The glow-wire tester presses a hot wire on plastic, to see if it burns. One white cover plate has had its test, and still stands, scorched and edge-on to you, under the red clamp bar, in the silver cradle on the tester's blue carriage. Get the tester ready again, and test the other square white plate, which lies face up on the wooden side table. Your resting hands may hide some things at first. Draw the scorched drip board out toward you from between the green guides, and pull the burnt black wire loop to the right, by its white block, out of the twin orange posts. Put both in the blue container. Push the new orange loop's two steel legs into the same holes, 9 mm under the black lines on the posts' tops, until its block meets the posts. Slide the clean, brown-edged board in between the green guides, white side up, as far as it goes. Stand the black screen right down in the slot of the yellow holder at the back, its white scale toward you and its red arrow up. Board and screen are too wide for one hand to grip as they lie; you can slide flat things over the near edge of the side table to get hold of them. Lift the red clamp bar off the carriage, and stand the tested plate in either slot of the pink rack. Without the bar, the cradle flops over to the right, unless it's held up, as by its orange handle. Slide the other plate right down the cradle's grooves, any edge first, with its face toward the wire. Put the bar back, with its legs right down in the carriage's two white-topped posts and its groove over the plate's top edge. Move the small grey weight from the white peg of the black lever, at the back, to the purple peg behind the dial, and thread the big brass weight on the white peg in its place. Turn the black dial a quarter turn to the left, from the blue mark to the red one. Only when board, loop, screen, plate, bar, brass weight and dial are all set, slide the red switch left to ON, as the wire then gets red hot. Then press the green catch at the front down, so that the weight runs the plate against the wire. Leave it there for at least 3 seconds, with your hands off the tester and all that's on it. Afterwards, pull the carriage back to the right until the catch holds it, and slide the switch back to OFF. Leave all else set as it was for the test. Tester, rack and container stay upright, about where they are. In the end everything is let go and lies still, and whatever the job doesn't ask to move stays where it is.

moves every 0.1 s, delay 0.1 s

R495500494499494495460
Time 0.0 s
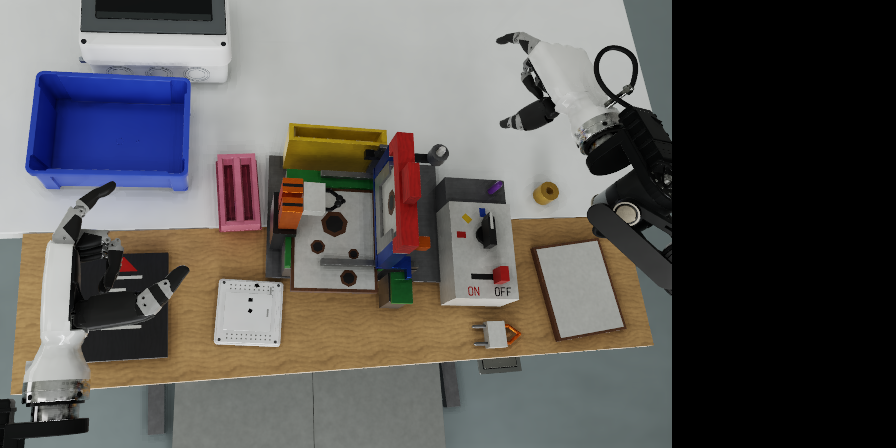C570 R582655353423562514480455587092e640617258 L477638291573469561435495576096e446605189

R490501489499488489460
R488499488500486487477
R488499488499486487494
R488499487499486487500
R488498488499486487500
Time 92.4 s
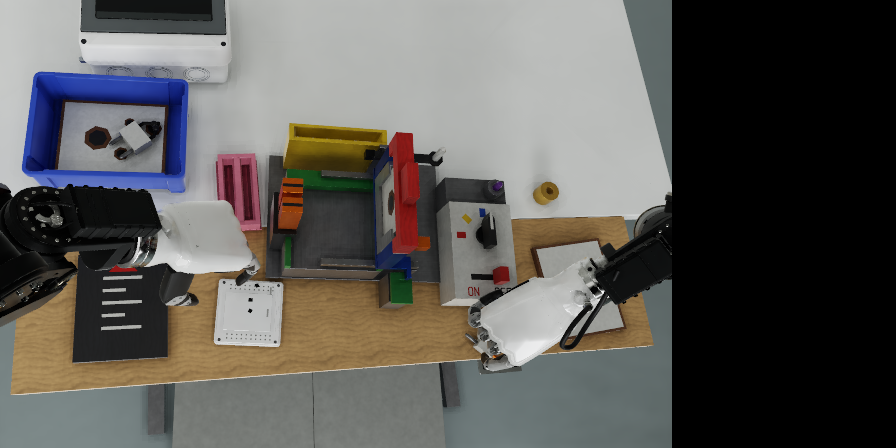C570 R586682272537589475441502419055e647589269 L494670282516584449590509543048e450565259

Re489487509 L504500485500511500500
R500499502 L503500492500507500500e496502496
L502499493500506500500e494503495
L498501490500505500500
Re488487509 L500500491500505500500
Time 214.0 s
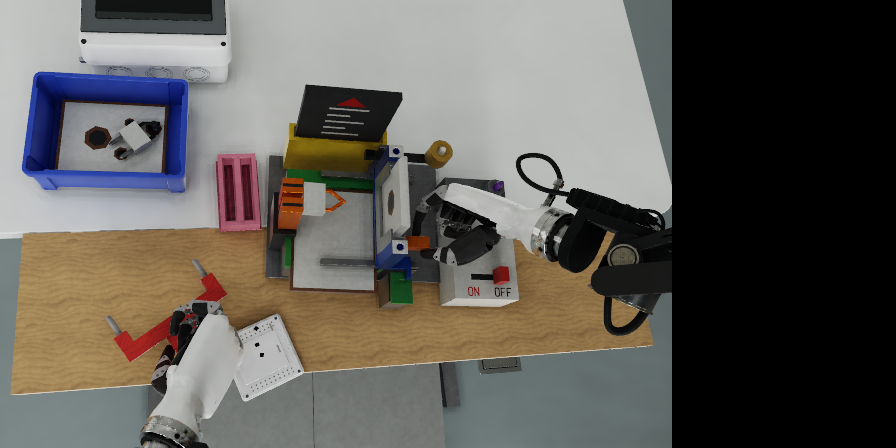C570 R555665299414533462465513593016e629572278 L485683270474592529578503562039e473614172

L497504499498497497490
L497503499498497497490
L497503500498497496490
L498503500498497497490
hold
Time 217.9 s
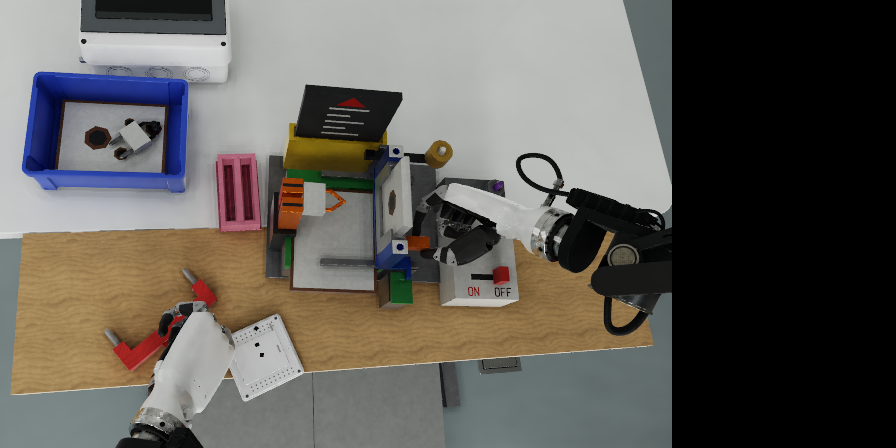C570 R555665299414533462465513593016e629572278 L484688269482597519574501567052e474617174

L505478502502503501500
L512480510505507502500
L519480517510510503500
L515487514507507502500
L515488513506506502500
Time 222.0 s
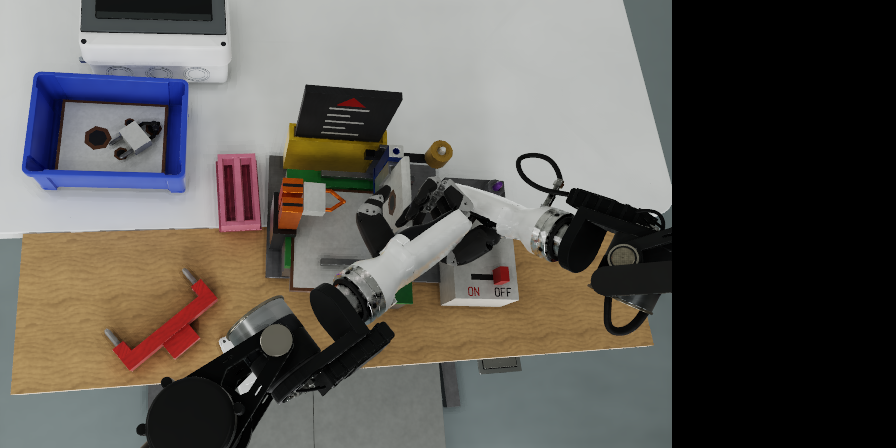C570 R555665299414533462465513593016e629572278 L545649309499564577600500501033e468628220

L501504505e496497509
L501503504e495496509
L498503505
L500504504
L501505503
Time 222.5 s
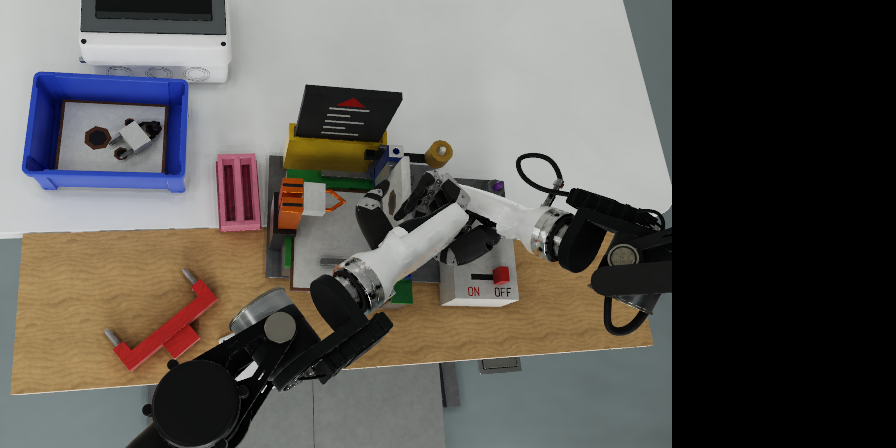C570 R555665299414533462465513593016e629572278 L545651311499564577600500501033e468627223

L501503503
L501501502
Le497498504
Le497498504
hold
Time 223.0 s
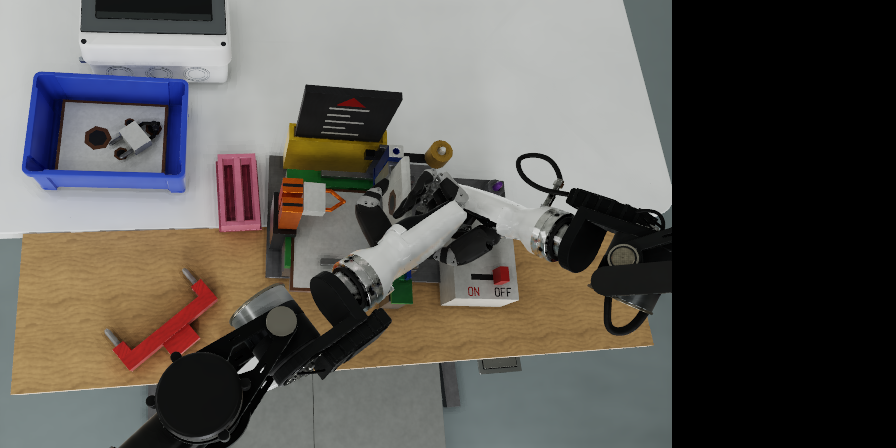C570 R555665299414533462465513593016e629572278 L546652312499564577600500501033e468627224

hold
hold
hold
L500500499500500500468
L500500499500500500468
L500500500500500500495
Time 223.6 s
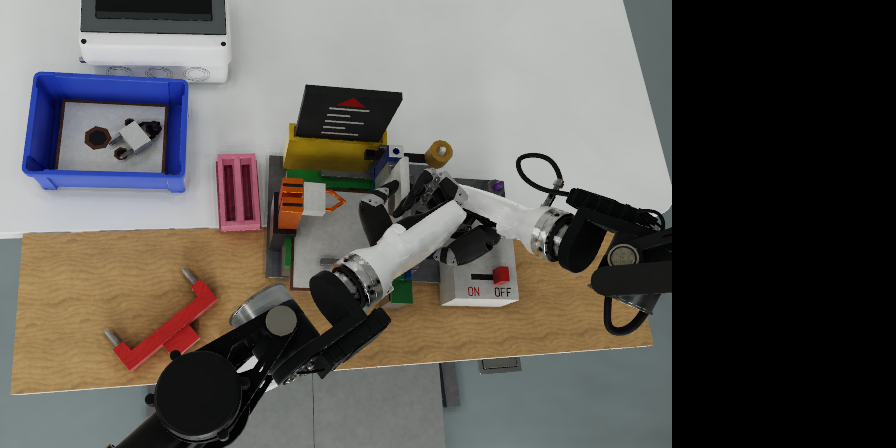C570 R555665299414533462465513593016e629572278 L545652312499564577600500501009e467627225

L501500500500500500495
L501500500500500500495
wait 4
L501499500
L501498501
L501497501
L501495501
L501494501
L501493501e495496505
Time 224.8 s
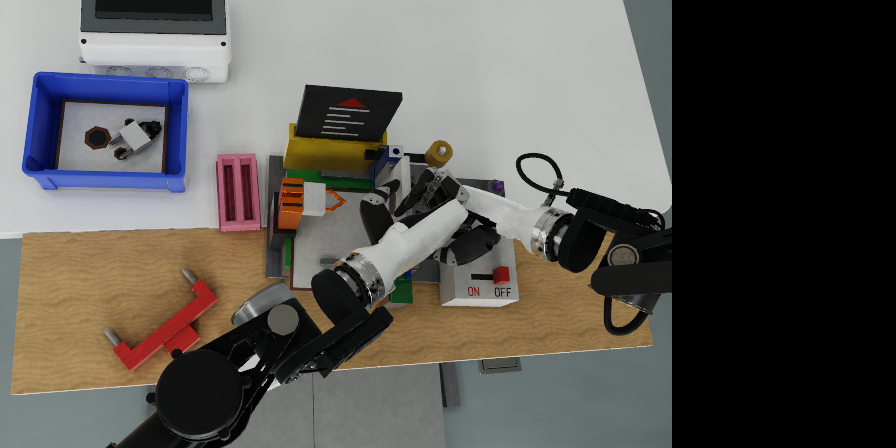C570 R555665299414533462465513593016e629572278 L546652312499564577600501501009e467627225

L500495500e495496505
L500495500
L500497500
hold
hold
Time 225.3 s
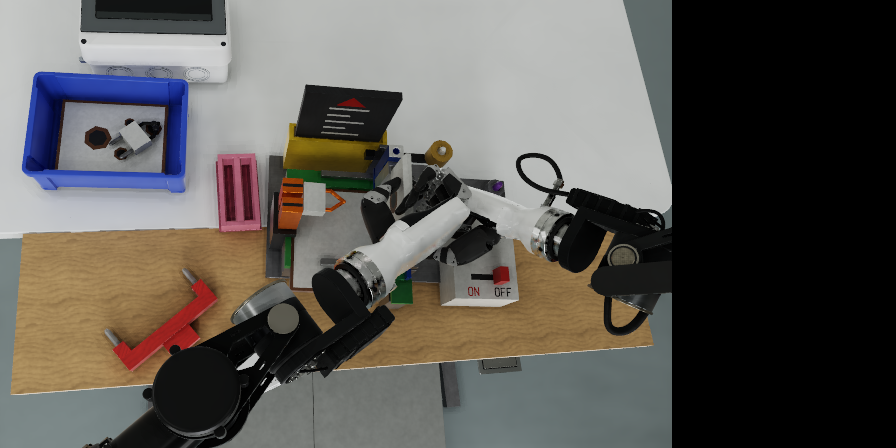C570 R555665299414533462465513593016e629572278 L546650312499564577600501501009e466626227

L500494500
L501489500
L500486501
L500485501
L500485501
L500486501
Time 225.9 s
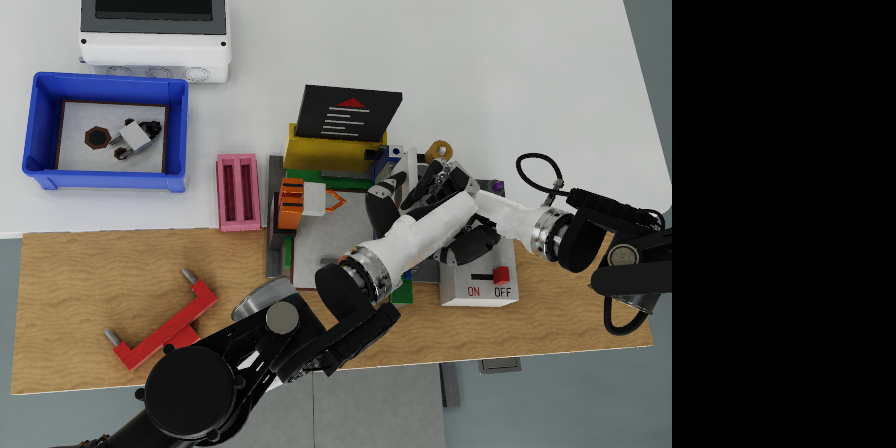C570 R555665299414533462465513593016e629572278 L546645312499564577600500501009e465625227

L500483501
L499479501
L493479500503499499495
L488482500505498498495
L475489500508496496495
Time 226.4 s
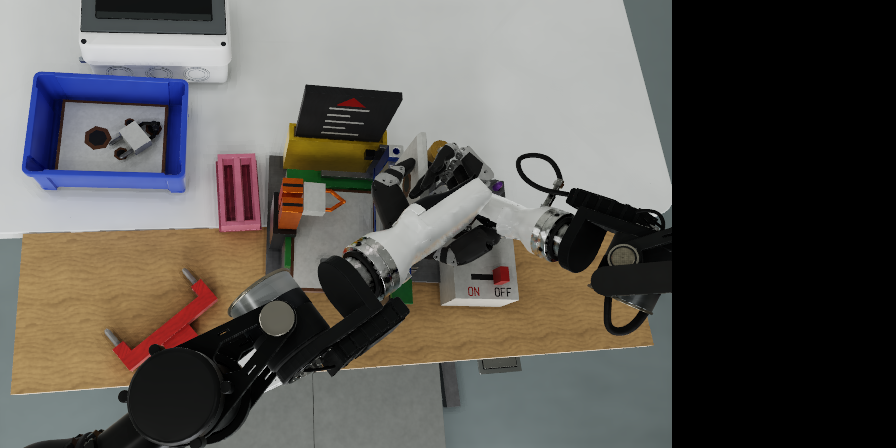C570 R555665299414533462465513593016e629572278 L545635312500562579600499501009e464624228

L466493500511494494495
L473502498506496497495
L473504499505496497495
L466499503509495495495e492497477
L468504502508495497495
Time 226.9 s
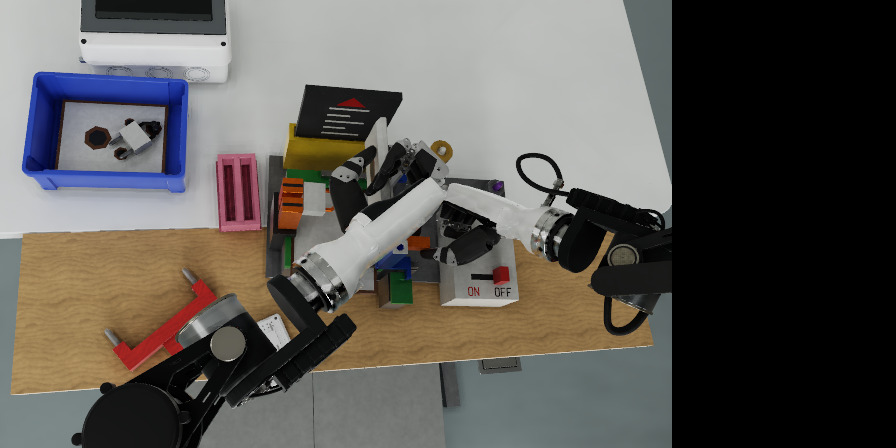C570 R555665299414533462465513593016e629572278 L532630313500548588599488507009e457622219

L469507502505496498495
L465504505506497497495
L464504506506496498495
L465508507502497501495
L465509508
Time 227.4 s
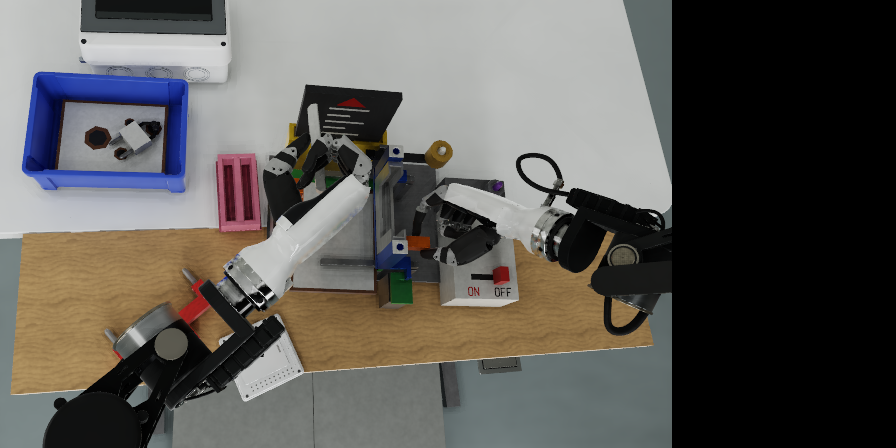C570 R555665299414533462465513593016e629572278 L516631315497537593597481511009e453620212

L467508508
L470514509495500504495
L472520510491500506495e492492504
L478516509494500505495e494494504
L485521507492500505495
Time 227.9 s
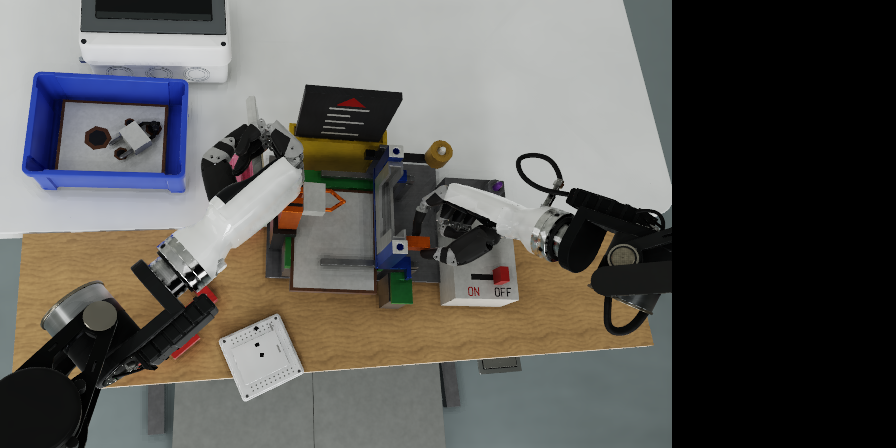C570 R555665299414533462465513593016e629572278 L501638319495544590598487512009e448615213

L486528509489501506494
L488524508491501506494
L491524507492500505494
L495525506492500504494
L496523506494500504494
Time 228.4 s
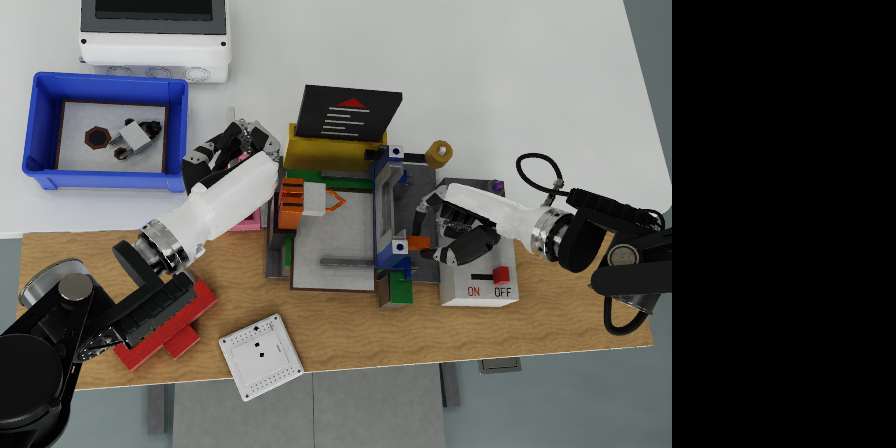C570 R555665299414533462465513593016e629572278 L496651323491558581599498513009e447614218

L497514504496501502494
L499512502
L499512501
L500513500
L500510501
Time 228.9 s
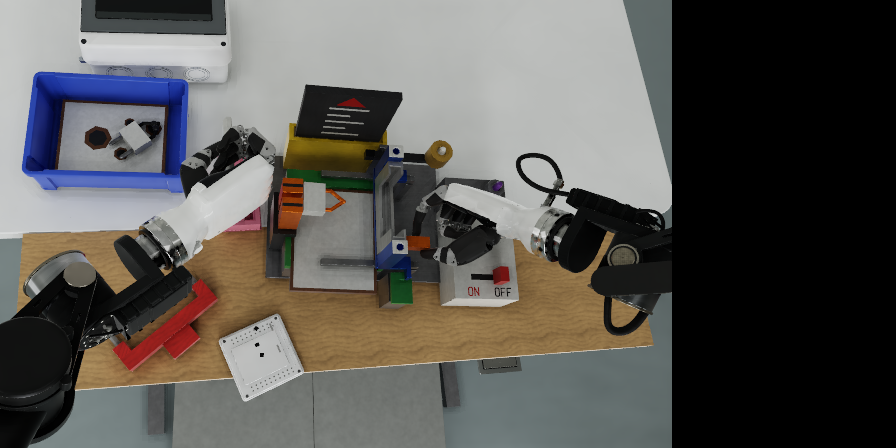C570 R555665299414533462465513593016e629572278 L495659324490562578599501512009e449615221

L500508501
L500506501
L500506500e498497504
L500506500e497496505
L496504502
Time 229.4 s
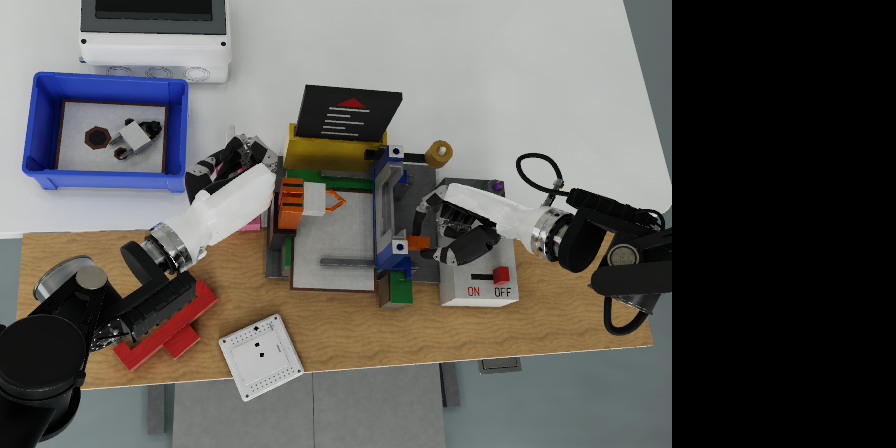C570 R555665299414533462465513593016e629572278 L496663323491562578599501511009e450616223

L497504502
L499503501
hold
hold
hold
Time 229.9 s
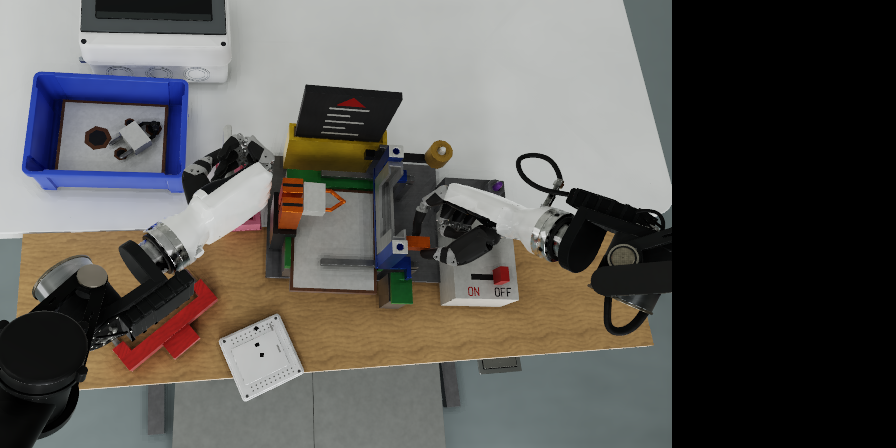C570 R555665299414533462465513593016e629572278 L495664324490562578599501512009e450616224

L500504499499499500494
L500508499
L500510499498499500494
L500509499
L500505500
L500504500
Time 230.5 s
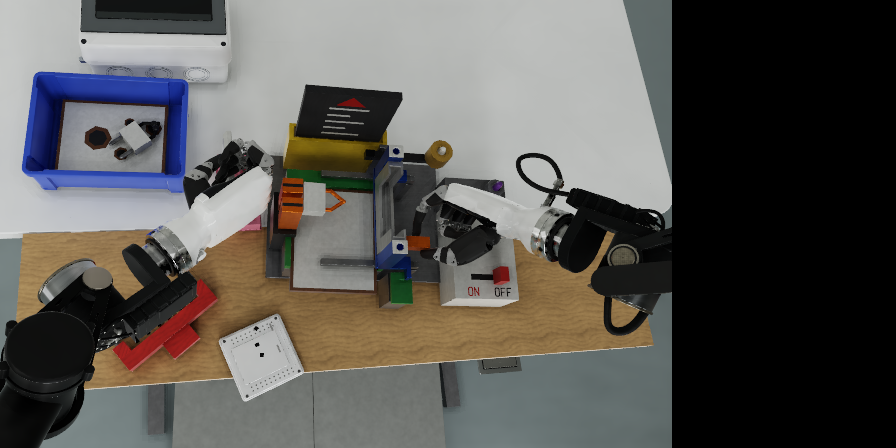C570 R555665299414533462465513593016e629572278 L495668324489563577599501513009e451617224

L500505500500499499494
L500504500
L501505500e498497505
L500505500e498497506
L496501502
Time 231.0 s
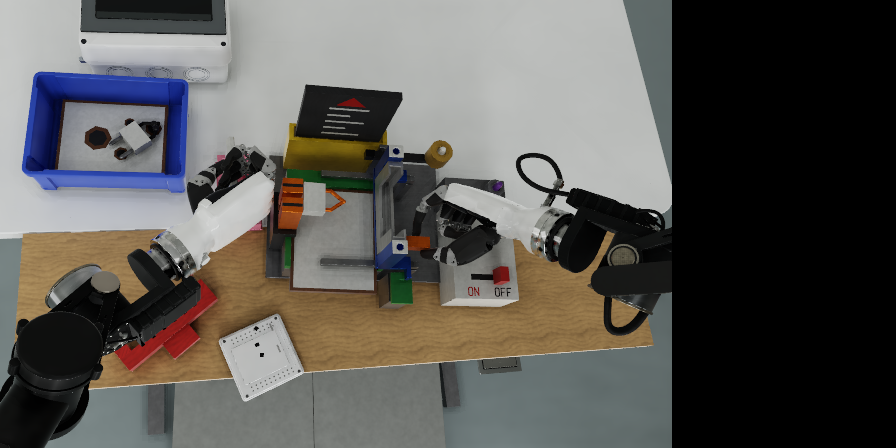C570 R555665299414533462465513593016e629572278 L495670323490564577599500513009e452617225

L498500501
hold
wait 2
L499504500
L499506500
L500506500
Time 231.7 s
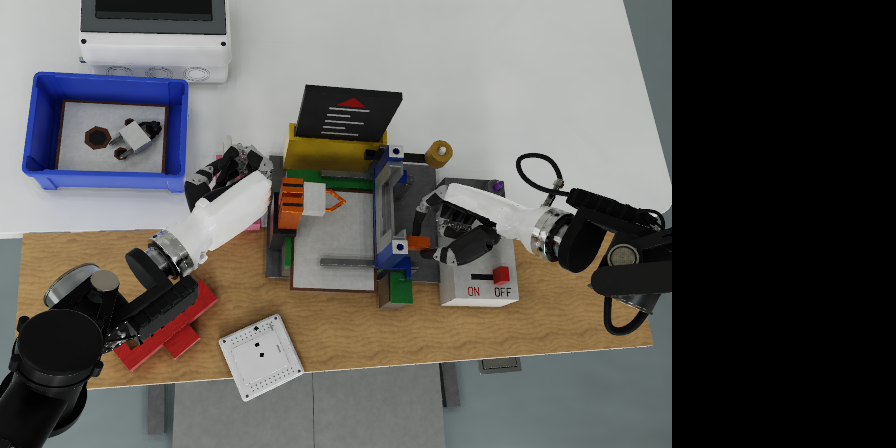C570 R555665299414533462465513593016e629572278 L495671324489563577599500514009e452617226

L500504500
L501504500
L501505500
L501505500
L501502500
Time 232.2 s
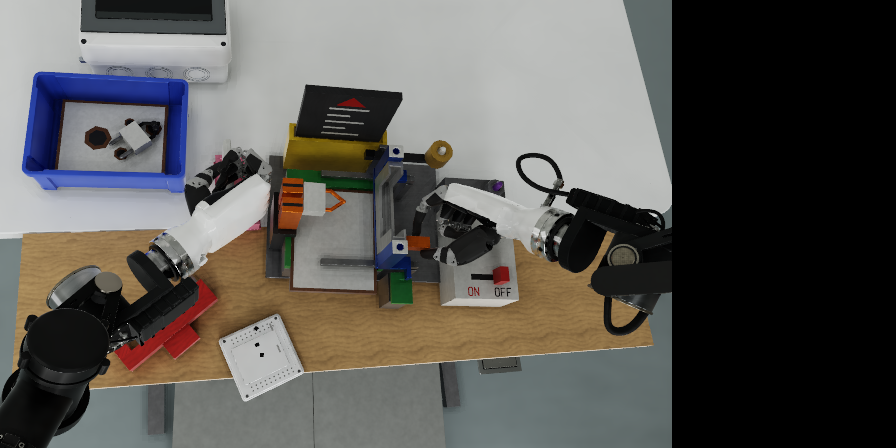C570 R555665299414533462465513593016e629572278 L494673324489563577599501514009e453618227

hold
hold
hold
L501500500500501500522
L501500500500501500522
L499500500500500500513
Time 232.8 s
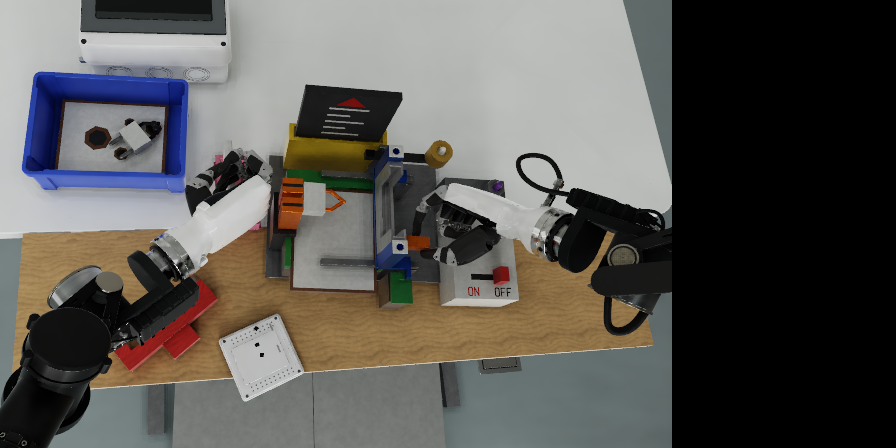C570 R555665299414533462465513593016e629572278 L495674324489563577599500513016e453618227

L499500499500500500505
hold
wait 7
L500489497500500500509
L500478494500500500509
L497479489501500502505
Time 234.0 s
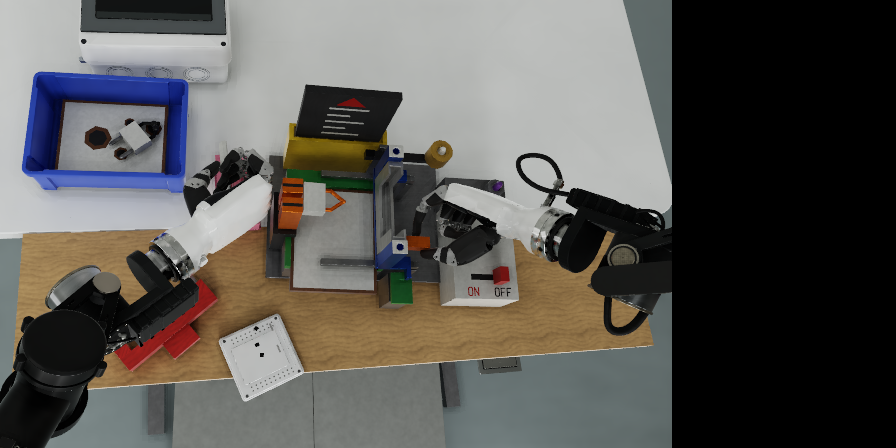C570 R555665299414533462465513593016e629572278 L495672323490563577599500513026e452617226

L495485484502501503500
L494492474504503506500
L493497467505504509500
L494501471503503507500
L494503471503504507500
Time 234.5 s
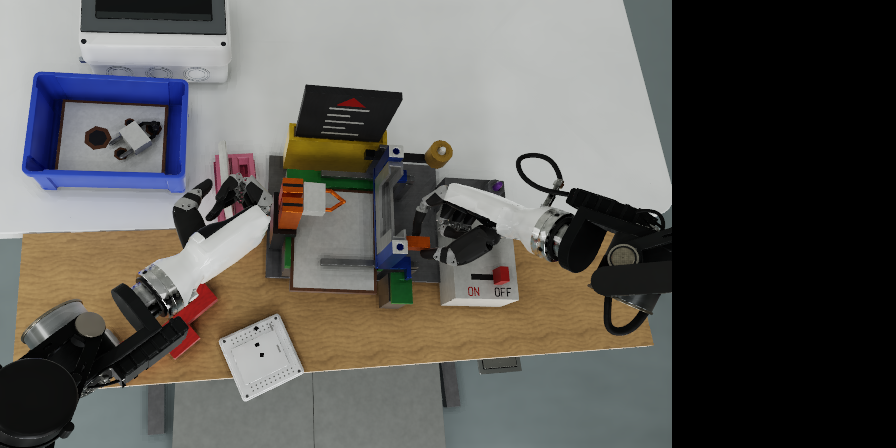C570 R555665299414533462465513593016e629572278 L493664312488557581599509509028e445611216

L495503466505505508500
L494505466504505508500
L494507466503505509500e496492476
L493508465504505511500e497492476
L495511464502505510500
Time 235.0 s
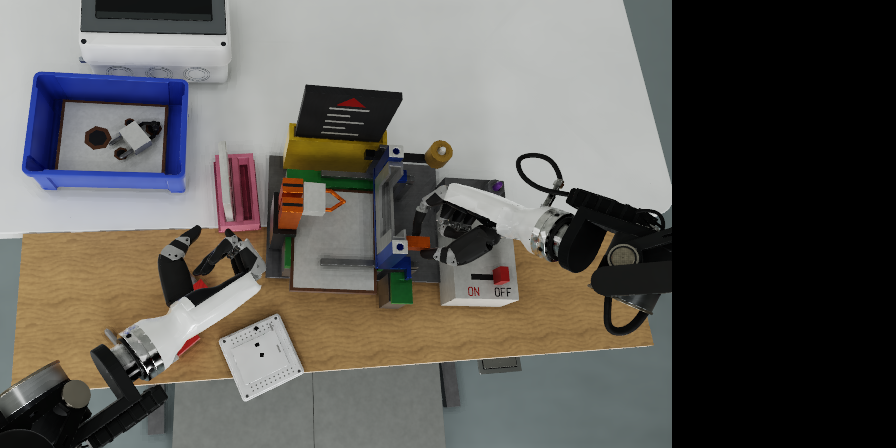C570 R555665299414533462465513593016e629572278 L491665297488547588597524501028e441606206

L495512466502506511500
L495512467503506512500
L495511472502505509500
L497512472501506510500
L497516469502507513500
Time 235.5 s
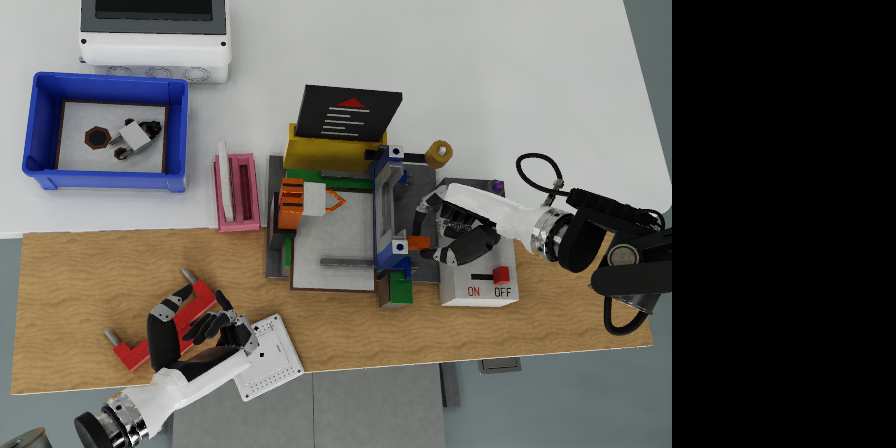C570 R555665299414533462465513593016e629572278 L489671280489540591590542492028e439601199

L498513475501506509500e501497489
L498514476501506510500
L501517471502507512500
L501513477501506509500
L502513479501506510500
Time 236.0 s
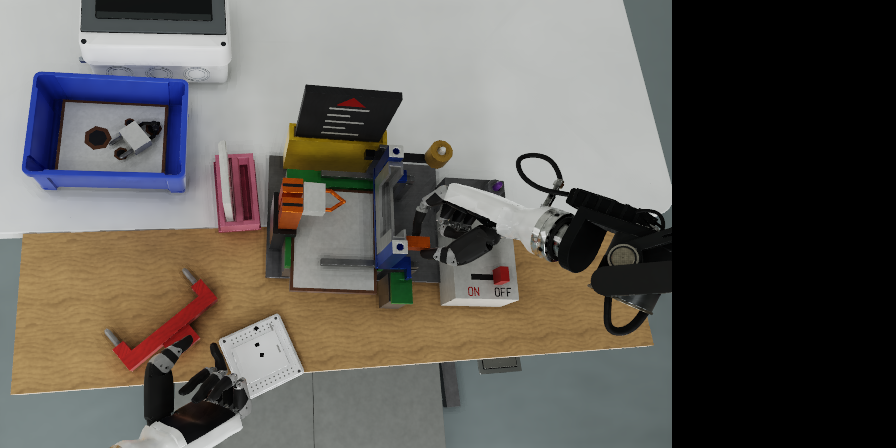C570 R555665299414533462465513593016e629572278 L489677268494534594579559484028e439599195

L504517474502509513500
L504512481500506508500
L504511485501505509500
L508514481503508513500
L509515480503509515500
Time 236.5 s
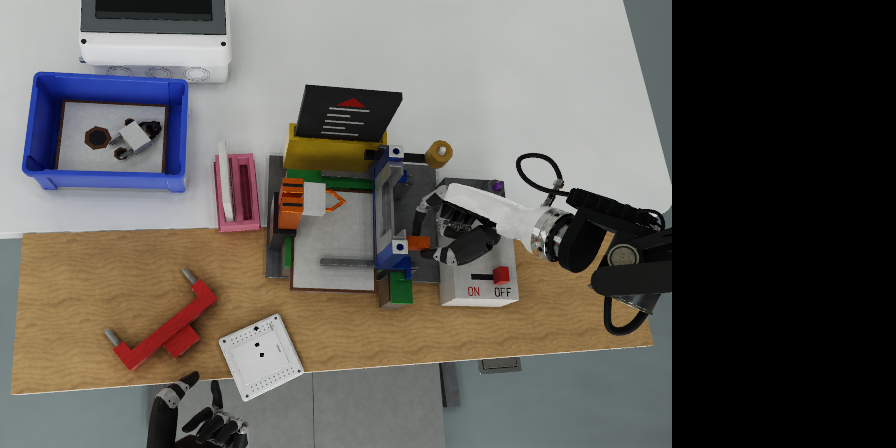C570 R555665299414533462465513593016e629572278 L491685256500531595561575475028e440599194

L508513485504508515500
L507510490505508515500
L506508494505508514500
L506506498507507514500
L505504500508508514500
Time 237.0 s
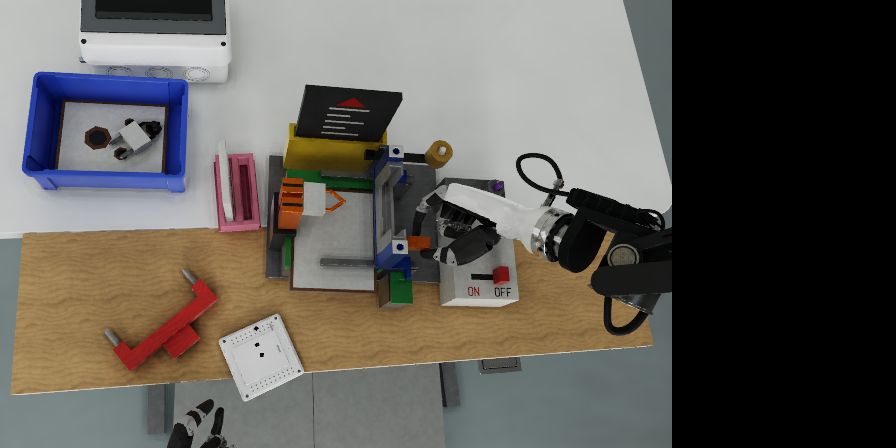C570 R555665299414533462465513593016e629572278 L494691249508524597533591475028e441600192

L507502501509509512500
L507502503510509512500
L509502503510510510500
L510501502509510509500
L506500502506506505500
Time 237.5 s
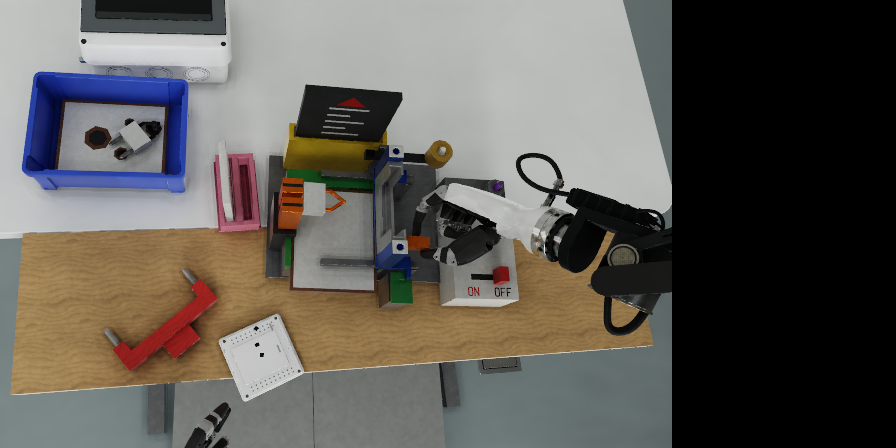C570 R555665299414533462465513593016e629572278 L497693249522511597508599488028e443603193

L506500501504504502500
L506500500504505502500
L506500500504505502500
L505500501504504502500
L506500501504504502500
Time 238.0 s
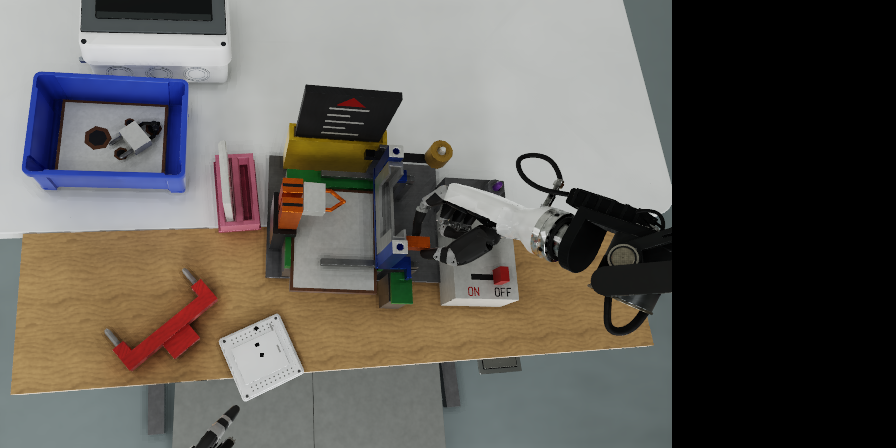C570 R555665299414533462465513593016e629572278 L500693249531505595501600495028e444605193

L506500500503504502500
L504500501502502501500
hold
hold
hold
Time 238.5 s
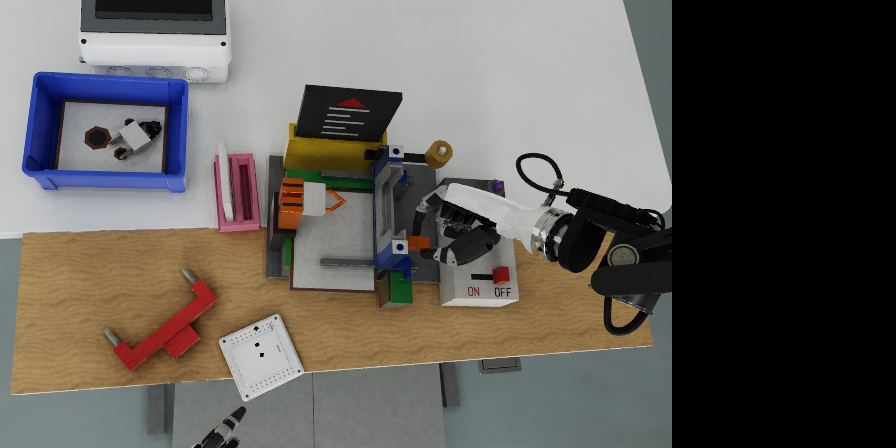C570 R555665299414533462465513593016e629572278 L502693249535502594499600498028e444606194

hold
L502500507
L504500511
L503499510
L503499509
L503500508
L503500508
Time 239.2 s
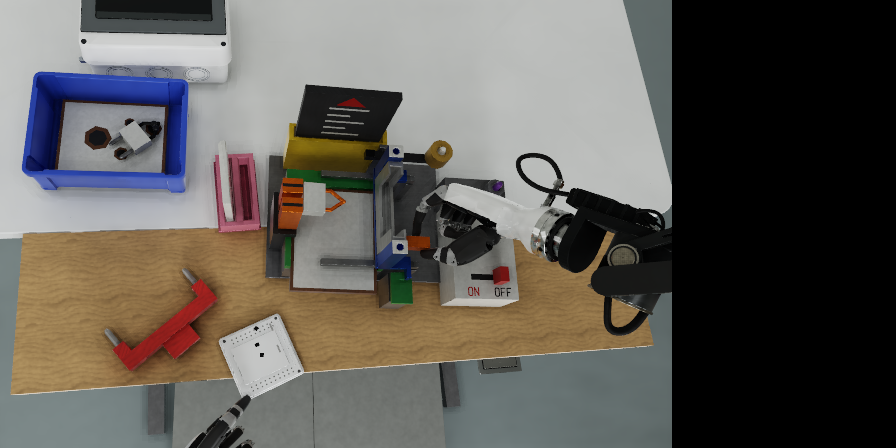C570 R555665299414533462465513593016e629572278 L503693252535502594498600498029e445607195

L502499506
L501499505
L502500506
L502500506
L502500507
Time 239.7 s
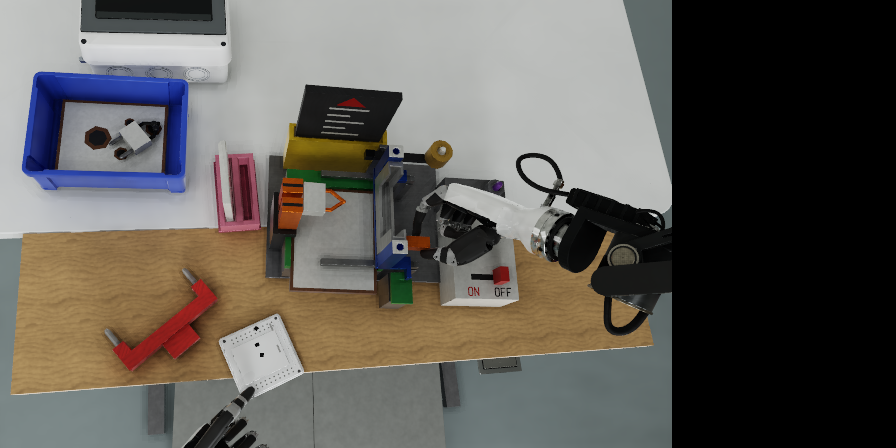C570 R555665299414533462465513593016e629572278 L504693255535502594499600499029e445608196

L501500505
L500499503
hold
hold
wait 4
L500500500500500500469
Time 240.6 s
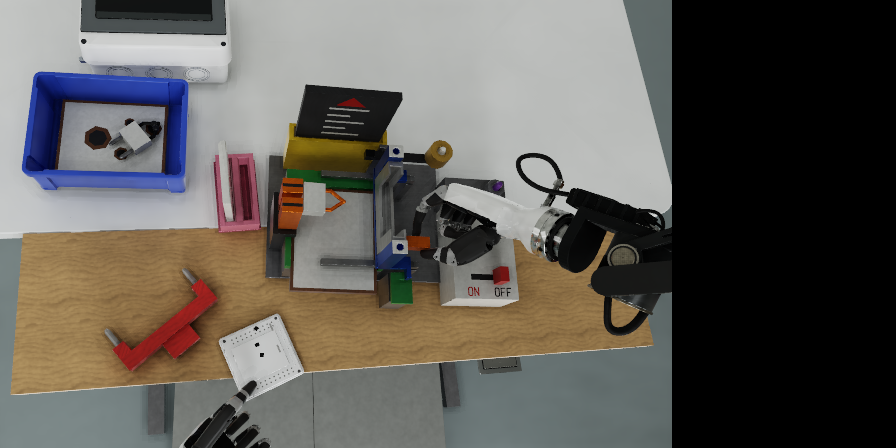C570 R555665299414533462465513593016e629572278 L505693257535502594499600499029e445609197

L500500500500500500469
L500500500500500500495
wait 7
L500492500
L500484500
L500479498499497494496
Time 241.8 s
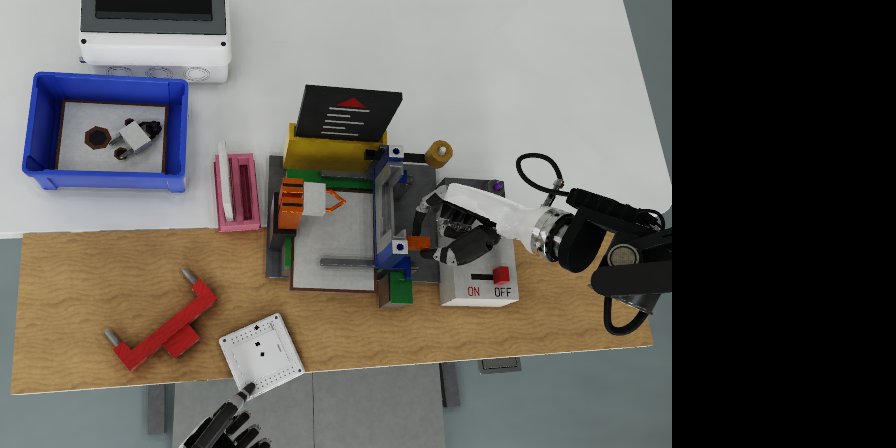C570 R555665299414533462465513593016e629572278 L505691257535502594499600499008e444608196

L500478497498495488496
L499477497497493485496
L497476499497492485496
L497475502497491485496
L497474505497490485496
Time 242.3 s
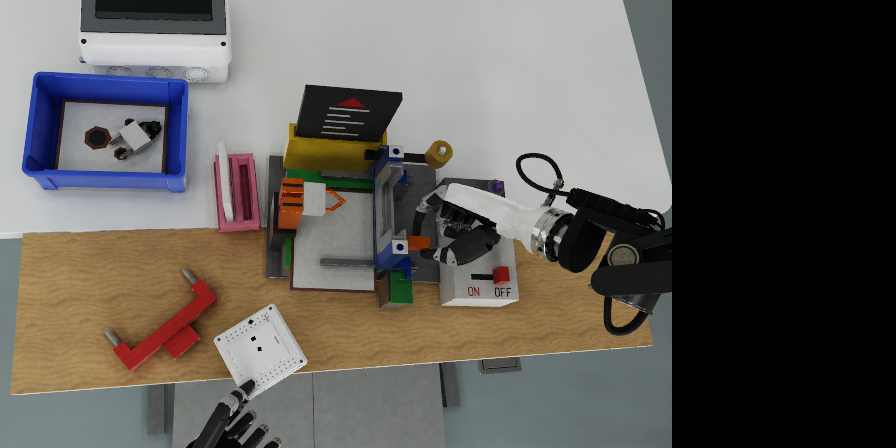C570 R555665299414533462465513593016e629572278 L504678257523499597522597496008e441601194

L499472509497490485496
L500471512496490486496
L502469517496491486496
L504468520495491485496
L507467524495491485496
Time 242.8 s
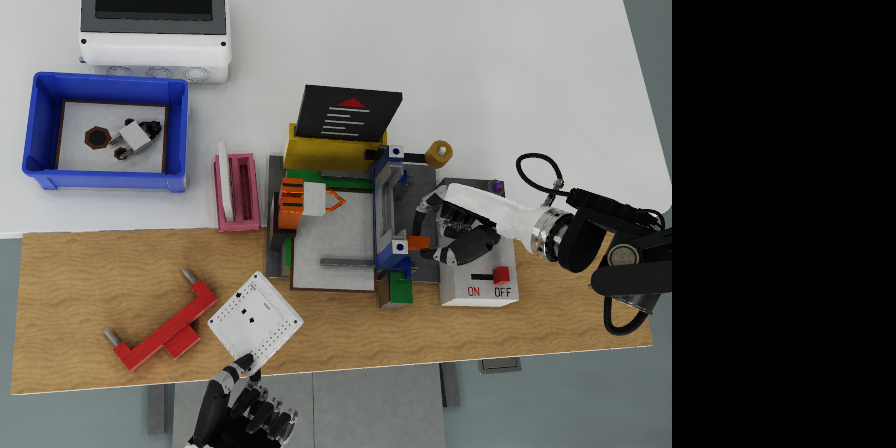C570 R555665299414533462465513593016e629572278 L504665263506501600546589496008e439596193

L510465526496491485496
L512466528496492485496
L514468529495492485496
L517469529495493485496
L520470528495493484496
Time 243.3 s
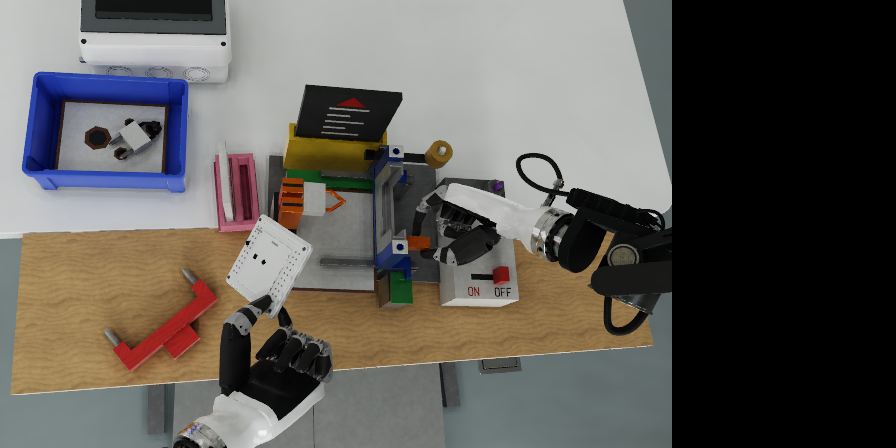C570 R555665299414533462465513593016e629572278 L508649277490513599569572497008e438596196

L521474527494494484496
L524477526494495484496
L516485517497497490496e512521507
L518487515496498490496e515522508
L523491517492496486496
